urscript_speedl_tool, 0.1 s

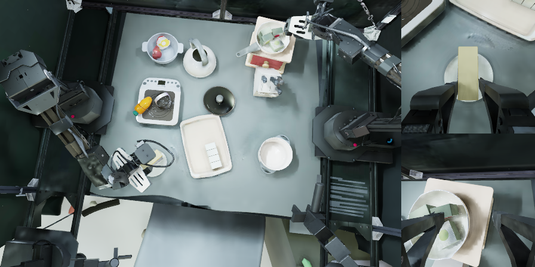R 325 881 535, -18 83 53, 97 23 -3, 62. L -175 984 96, 35 89 31, 66 0 -75, 28. Camera 1056, 1 98 20, 100 -1 0

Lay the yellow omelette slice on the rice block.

speedl(in_tool([0.000, 0.000, 0.000, 0.00, 0.00, 0.00]), a=5) # right
rq_move(0) # right
speedl(in_tool([-0.007, -0.001, 0.007, 0.00, 0.00, 0.00]), a=5) # left
rq_move(186) # left
